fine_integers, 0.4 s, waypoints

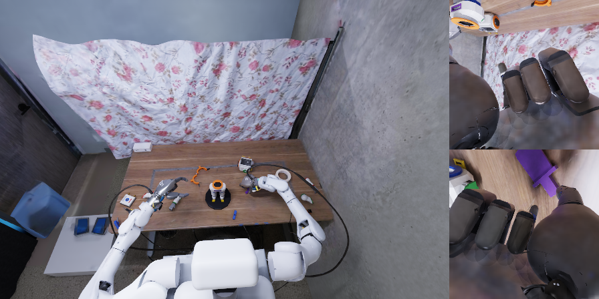R 552 -193 47, 11 -17 -98, -82 -57 1, 38, tips -47 -132 237, -48 -182 242, -20 -140 138, -1 -142 133, 16 -149 128. L 455 200 274, 21 -62 -75, 98 10 19, 71, tips -95 123 213, -96 208 218, -43 152 124, -25 150 119, -8 162 111. Camera -118 13 1284, 65 -4 -76, -6 -100 1
55155,-19296,4707,26874,-14021,2697,3766,-4724,-13183,23711,-4778,-18153,24180,-1961,-13998,13801,-95,-14177,13320,1611,-14925,12802,45549,19994,27411,17145,17788,-4244,7065,-9479,12268,21303,-9579,20834,21807,-4282,15240,12403,-2503,15004,11864,-846,16170,11144

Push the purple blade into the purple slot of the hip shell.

55144,-19812,1191,26980,-13762,2579,3648,-4726,-13181,23711,-4781,-18159,24181,-1961,-13997,13802,-95,-14177,13320,1611,-14925,12802,45547,19994,27412,17161,17797,-4243,7344,-9474,12291,21305,-9562,20798,21813,-4280,15236,12411,-2503,15004,11865,-846,16170,11144
